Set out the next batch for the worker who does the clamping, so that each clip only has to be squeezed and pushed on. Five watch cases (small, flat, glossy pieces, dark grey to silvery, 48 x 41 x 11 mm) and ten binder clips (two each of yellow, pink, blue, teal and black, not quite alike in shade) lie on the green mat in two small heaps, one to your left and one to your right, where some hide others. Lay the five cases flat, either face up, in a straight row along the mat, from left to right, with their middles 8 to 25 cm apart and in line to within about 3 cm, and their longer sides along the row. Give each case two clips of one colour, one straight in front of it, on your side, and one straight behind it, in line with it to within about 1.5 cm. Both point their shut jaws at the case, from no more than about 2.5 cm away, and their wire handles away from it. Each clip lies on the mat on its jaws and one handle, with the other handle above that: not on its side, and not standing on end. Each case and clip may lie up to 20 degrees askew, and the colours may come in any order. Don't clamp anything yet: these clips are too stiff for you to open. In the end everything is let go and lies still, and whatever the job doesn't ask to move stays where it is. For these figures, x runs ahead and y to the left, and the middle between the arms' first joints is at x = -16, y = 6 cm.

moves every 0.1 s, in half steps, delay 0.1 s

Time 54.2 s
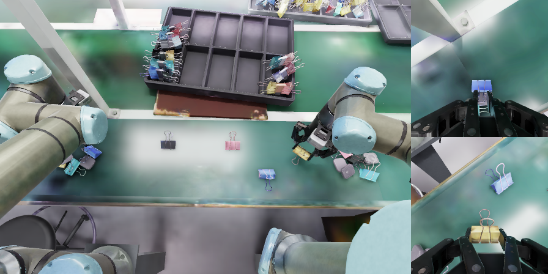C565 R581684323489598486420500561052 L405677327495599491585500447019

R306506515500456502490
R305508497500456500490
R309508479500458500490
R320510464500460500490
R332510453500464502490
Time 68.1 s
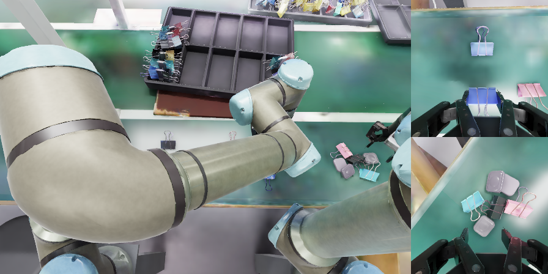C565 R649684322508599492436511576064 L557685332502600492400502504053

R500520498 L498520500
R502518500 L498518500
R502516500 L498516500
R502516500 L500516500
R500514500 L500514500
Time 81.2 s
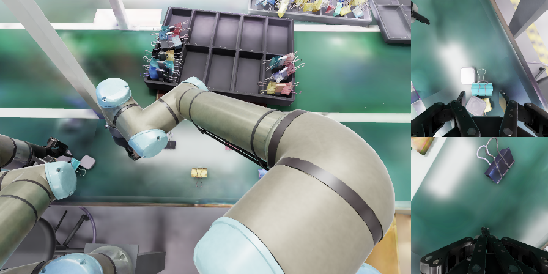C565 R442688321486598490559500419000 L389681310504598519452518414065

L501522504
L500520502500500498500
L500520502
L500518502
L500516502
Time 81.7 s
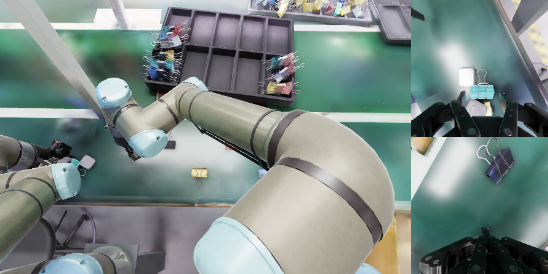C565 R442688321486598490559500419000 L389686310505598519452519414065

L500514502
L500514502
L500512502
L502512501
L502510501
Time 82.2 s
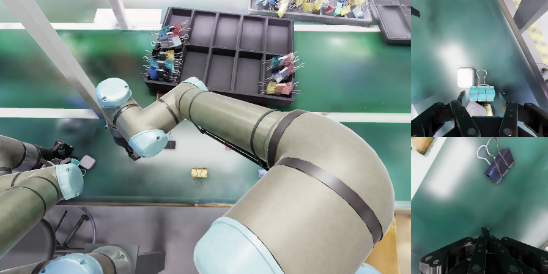C565 R442688321486598490559500419000 L389688311505598519452519414065

L502510501
L500508502
L500508502
L500508500
L500506500
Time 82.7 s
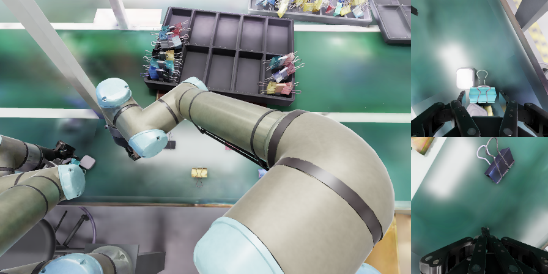C565 R442688321486598490559500419000 L390690311505598519452519414065

L502506500
L500506502
L500508502
L500508502
L500506502
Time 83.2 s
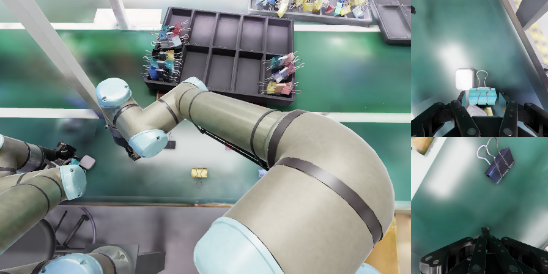C565 R442688321486598490559500419000 L390691312505598518452519414065

L502506500
L500506500
L500508500
L500506500
hold
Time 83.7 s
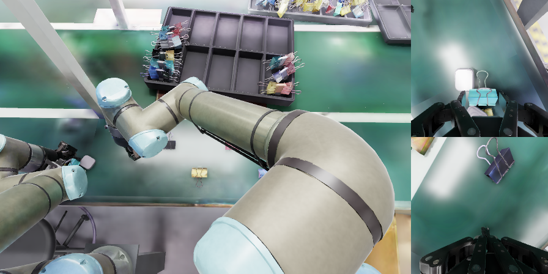C565 R442688321486598490559500419000 L390693312505598519452519414065

hold
hold
hold
L500500500500500500460
L500500500500500500460
L500500500500500500460
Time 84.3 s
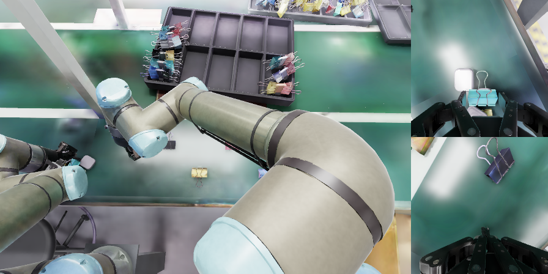C565 R442688321486598490559500419000 L390693312505598518452519414053

L500500500500500500460
L500500500500500500460
L500500500500500500460
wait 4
L500488500
L500476500
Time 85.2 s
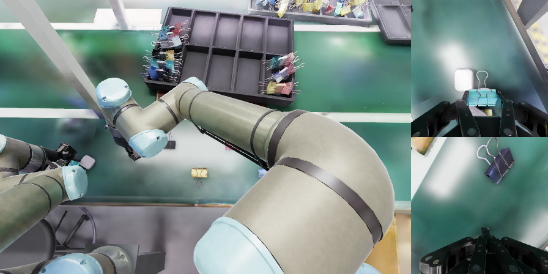C565 R442688321486598490559500419000 L390693311505598518452518414052

L500470502
L500472502
L500476502
L499474502
L499476504
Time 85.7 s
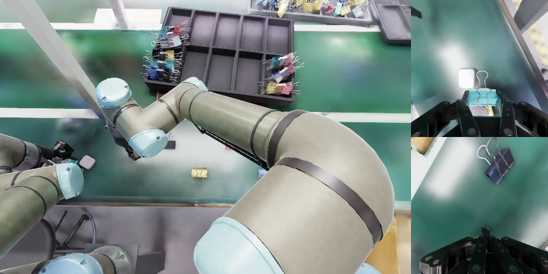C565 R442688321486598490559500419000 L390687311505598518452518414052

L499474504
L499476502
L499482502
L500492502
hold
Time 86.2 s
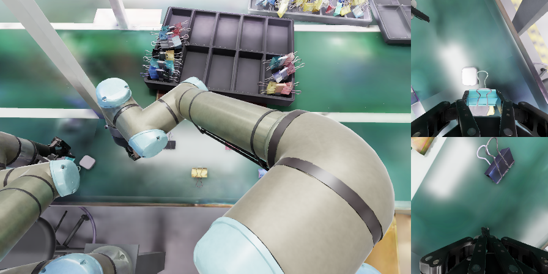C565 R442688321486598490559500419000 L390683312505598518452518414052

hold
R500488500500500500540
R500478500500500500540
R500468500500500502540
R499466502500500502540
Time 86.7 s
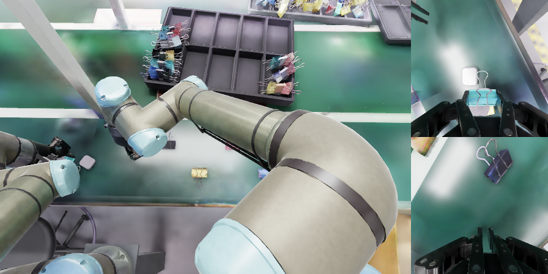C565 R442686321486598489559499419019 L390683312505598518452519414052

R499466502500500502540
R500466502500500500533
R500476502500500500521
R500486502500500500508
R500496502
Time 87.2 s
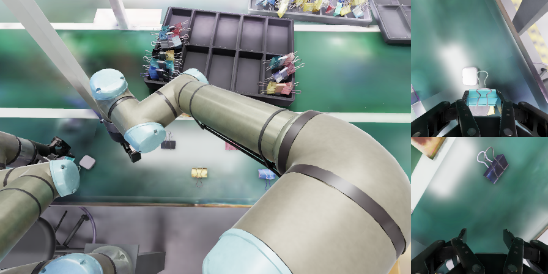C565 R442680321486598489559499419070 L390683312505598518452519414052

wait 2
R511496510502502500500
R536494530502512500500
R579490561501524498500
R625486588499540496500
R667482607499552494500
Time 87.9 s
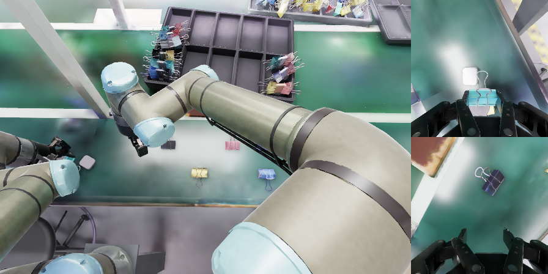C565 R450679328486599491551500414070 L390683312505598518452519414052

R708480613499564494500
R739478607499570494500
R766480592498578492500
R785482569498584492500
R794488540498588492500
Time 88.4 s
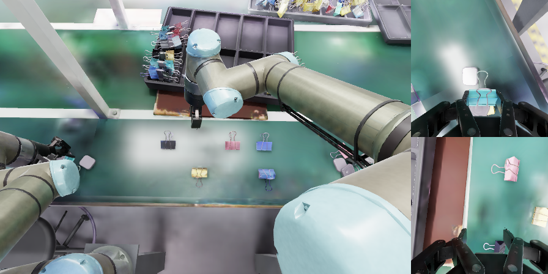C565 R501675351488599497500497400070 L390683312505598518452519414052

R795490509498590492500
R785496478498592492500
R768500450496590493500
R743506425496588493500
R714508409497582495500
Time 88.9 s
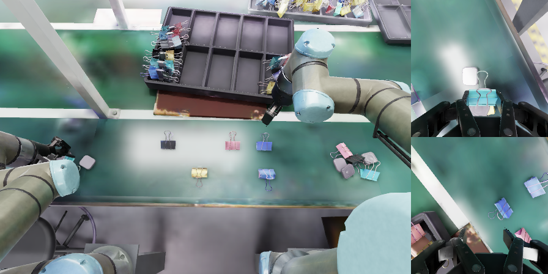C565 R565673349494600502435497424070 L390683312505598518452519414052

R683512401497578495500
R650514401497570495500
R619514406497560495500
R589512420497548497500
R563510439498536499500
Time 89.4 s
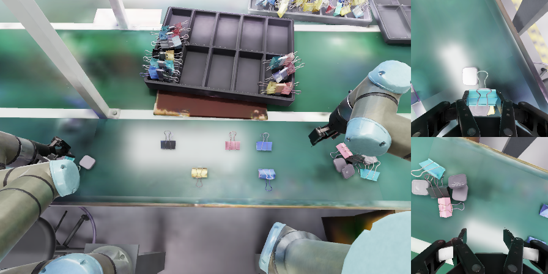C565 R602676328499600501405499470070 L390683312505598518452519414052

R536508462500524498500
R514504482500510500500
R503502495
hold
hold
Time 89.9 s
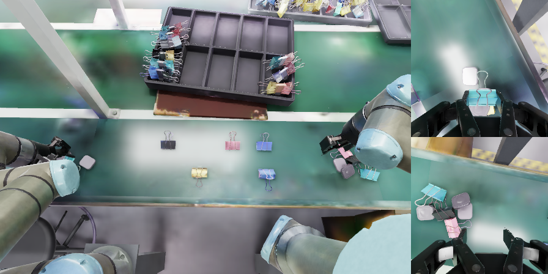C565 R608677322499600501401499483070 L390683312505598518452519414052

hold
R523500502500508500500
R582500508500530500500
R656502506500554498500
R703506495498570499500
R701508479498566499500
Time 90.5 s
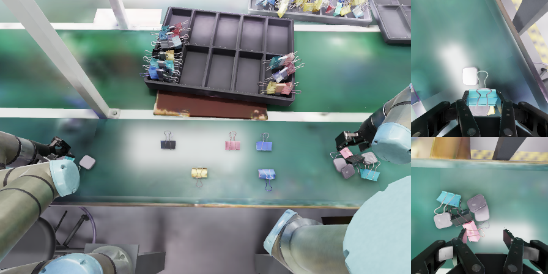C565 R630678322500600500401500510070 L390683312505598518452519414052

R647506476500548500500
R570504485500522500500
R517502496500506500500
hold
hold
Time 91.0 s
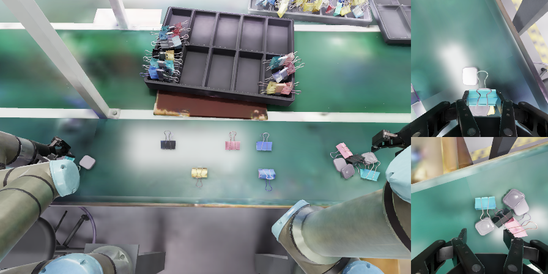C565 R649678319500600500405500531070 L390683312505598518452519414052

hold
R495504481505498503500
R485512440516494506500
R471522408525490508500
R470522419524490504500
R482512459513494503500
R495502489
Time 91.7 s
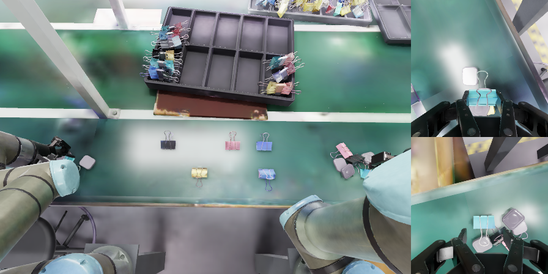C565 R644682306496599512403493525070 L390683312505598518452519414052

hold
hold
hold
L509500502498504500490
L533504508496518501490
L567508514495536503490
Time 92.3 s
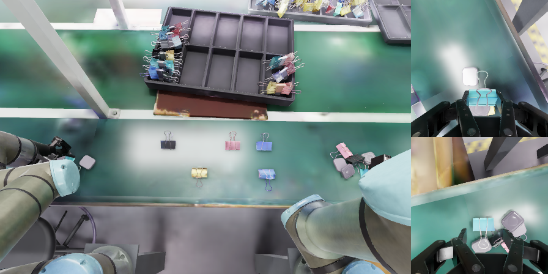C565 R644682305495599513403492524070 L391683312505598518450518415052

L601512516493556506490
L626516510490570509490
L641518502488580511490
L644518491489582513490
L637516480491582513490
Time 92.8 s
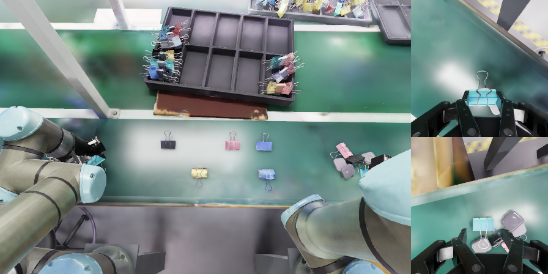C565 R644682305495599513403492524070 L419686315506600507412508453052

L623514473491578513490
L602512470492568510490
L578510472494554508490
L547508480497534505490
L520504489499516502490
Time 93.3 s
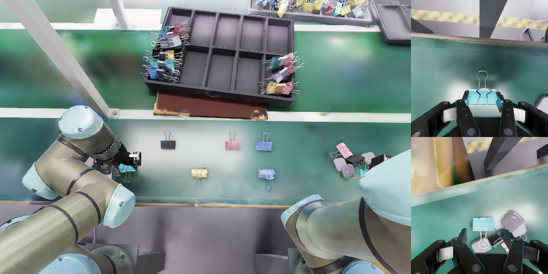C565 R644682305495599513403492524070 L441688309500600501400500500052

L503502495
hold
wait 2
R500510502502500500491 L498506499
R499520502502500500491 L498508499
R499524502500500500492 L500510500
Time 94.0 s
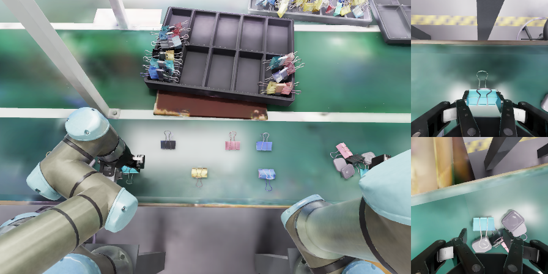C565 R644683306496599514403492524061 L442689309500600501400500502052

R496522501 L500508500
R497520503 L500510500
R497520503 L500508500
R496518501 L500508500
R496518501 L500506500
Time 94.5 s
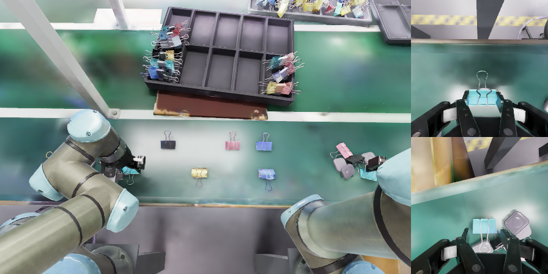C565 R644687306496599514403492524061 L442691309500600501400500502052

R498516500 L500506500
R496516501 L500506500
R496514499 L500506500
R496512501 L500504500
R498512500 L500504500
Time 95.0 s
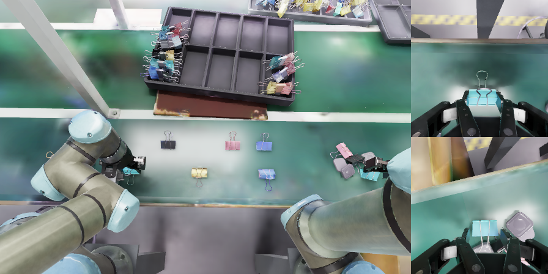C565 R644690307496599514403492524061 L442692309500600501400500502052

R498510500
R498508499
R496508499 L500502500
R496508499 L500504500
R496510501 L500504500
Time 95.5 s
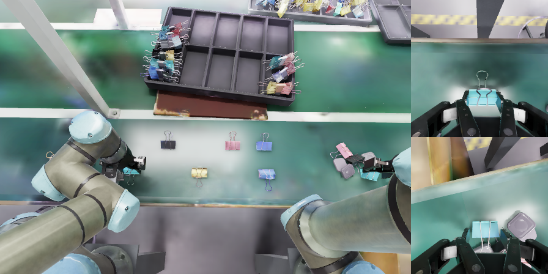C565 R644691307496599514403492524061 L442692309500600501400500502052

R498508500
R496510501 L500502500
R498508499 L500504500
R496508499
R498508499
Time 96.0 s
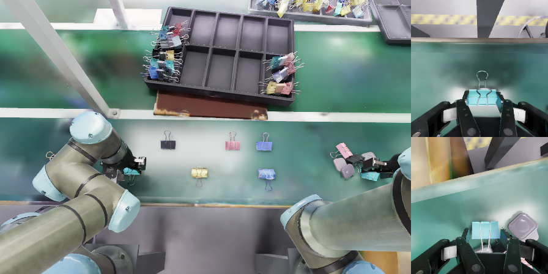C565 R644692307496599514403492524061 L442693309500600501400500502052

R498508499 L500502500
R498510500
R496508501 L500504500
R496506499
R496504499
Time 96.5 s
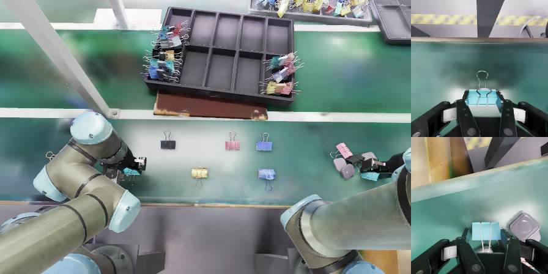C565 R644694307496599514403492524061 L442693309500600501400500502052

R498502499
hold
hold
R498502499500498500460 L500500500500500500514
R498502499500498500460 L500500500500500500513
R500502500500500500460 L500500500500500500513
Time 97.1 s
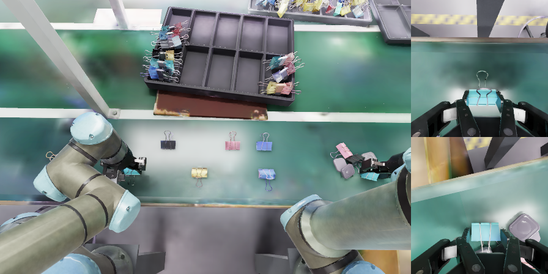C565 R644694307496599514403492524056 L442694309500600501400500502055

R500500500500500500460 L500500500500500500508
R500500500500500500460
R500500500500500500460
hold
hold
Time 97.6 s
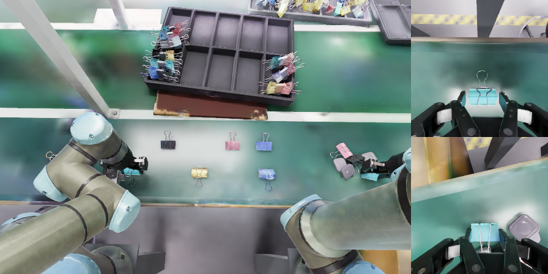C565 R644694307496599514403492524052 L442694309500600500400500502065

hold
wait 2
R497498488 L500498500
R494494477 L500496500
R494494475 L500496500
R495488479 L500494500
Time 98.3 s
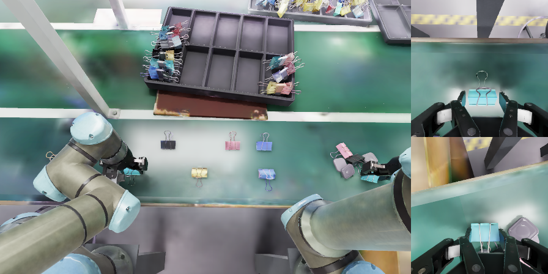C565 R643693304496599514403492524052 L442693309500600500400500502065

R495486481 L500492502
R497474486 L500492502
R499470494 L501492504
R500474502 L500494502
R502476501 L500494502
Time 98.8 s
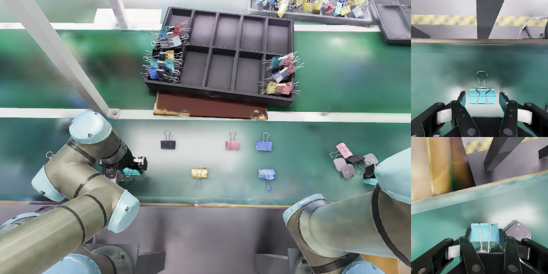C565 R642689302495599514403492524052 L442692309500600500400500502065

R502476501 L500494502
R502472501 L502494501
R502482501 L502496501
R502482501 L502488501
R500478502 L500482502
